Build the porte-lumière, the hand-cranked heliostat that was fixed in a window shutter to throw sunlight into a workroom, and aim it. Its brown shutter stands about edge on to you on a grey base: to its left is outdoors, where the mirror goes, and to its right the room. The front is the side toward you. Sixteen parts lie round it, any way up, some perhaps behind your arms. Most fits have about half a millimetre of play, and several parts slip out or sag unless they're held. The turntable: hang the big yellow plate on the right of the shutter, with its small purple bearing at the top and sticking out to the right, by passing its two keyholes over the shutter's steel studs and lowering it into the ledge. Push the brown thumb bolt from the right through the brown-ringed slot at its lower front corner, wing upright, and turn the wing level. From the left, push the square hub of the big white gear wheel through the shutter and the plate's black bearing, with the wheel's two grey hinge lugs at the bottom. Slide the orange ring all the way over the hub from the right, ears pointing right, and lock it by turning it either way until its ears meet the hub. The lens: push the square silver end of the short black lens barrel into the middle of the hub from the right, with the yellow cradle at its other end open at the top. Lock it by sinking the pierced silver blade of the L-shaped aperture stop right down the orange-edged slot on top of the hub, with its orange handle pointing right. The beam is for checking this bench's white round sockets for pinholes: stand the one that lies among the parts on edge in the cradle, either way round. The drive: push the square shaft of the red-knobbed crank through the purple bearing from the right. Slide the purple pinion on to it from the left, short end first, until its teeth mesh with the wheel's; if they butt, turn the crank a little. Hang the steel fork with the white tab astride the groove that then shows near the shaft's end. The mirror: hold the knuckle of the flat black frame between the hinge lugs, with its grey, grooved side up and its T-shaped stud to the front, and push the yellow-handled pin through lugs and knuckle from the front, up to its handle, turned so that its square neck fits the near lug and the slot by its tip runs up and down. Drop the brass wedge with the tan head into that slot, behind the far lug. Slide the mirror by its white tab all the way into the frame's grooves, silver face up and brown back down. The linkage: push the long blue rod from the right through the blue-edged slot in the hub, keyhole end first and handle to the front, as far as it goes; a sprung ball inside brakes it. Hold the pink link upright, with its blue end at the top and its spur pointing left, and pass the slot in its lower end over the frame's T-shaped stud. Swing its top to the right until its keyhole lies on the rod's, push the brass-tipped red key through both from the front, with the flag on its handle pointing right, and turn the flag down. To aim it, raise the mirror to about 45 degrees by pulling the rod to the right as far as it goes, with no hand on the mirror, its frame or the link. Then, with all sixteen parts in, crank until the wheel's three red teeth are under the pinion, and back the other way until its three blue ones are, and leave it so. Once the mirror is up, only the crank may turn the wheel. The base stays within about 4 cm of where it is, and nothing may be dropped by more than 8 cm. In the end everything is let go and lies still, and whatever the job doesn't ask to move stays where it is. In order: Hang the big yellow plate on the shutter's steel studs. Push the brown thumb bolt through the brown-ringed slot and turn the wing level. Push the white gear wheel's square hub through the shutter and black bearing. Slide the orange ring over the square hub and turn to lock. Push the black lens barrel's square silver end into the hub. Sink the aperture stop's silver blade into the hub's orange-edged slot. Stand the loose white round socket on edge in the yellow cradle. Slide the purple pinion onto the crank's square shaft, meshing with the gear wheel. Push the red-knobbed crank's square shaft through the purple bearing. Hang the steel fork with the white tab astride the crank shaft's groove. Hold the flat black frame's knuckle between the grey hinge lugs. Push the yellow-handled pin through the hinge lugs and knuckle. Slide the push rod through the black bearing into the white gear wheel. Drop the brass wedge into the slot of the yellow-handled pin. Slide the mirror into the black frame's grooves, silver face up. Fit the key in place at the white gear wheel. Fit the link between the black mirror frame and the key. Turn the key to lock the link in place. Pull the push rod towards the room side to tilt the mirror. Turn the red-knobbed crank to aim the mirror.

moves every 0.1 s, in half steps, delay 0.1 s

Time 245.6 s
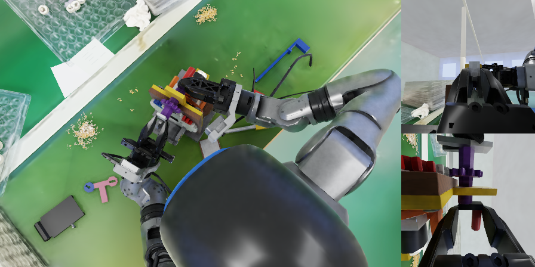C579 R492641306404497529502400497034e573619295 L484639288539436566587502450018e484648225

R497502492
R497502492
R496500493
R496500493
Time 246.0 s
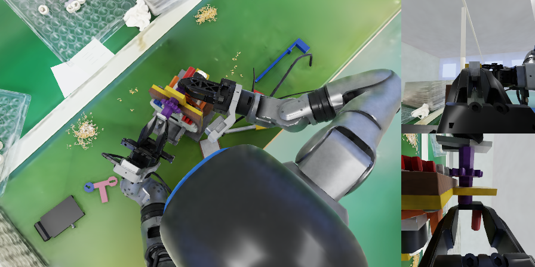C579 R492641306404497529502400496034e573619295 L484639288539435565587502450018e484648225

R497502492
R497502492
R497502492501498507490 L499502501497500500514
R499502493504498513490 L499500501499500499509
R499500493509496517490 L500500500500502500506
R497500492510496515490 L500496500
R497500494507496510514 L491494486
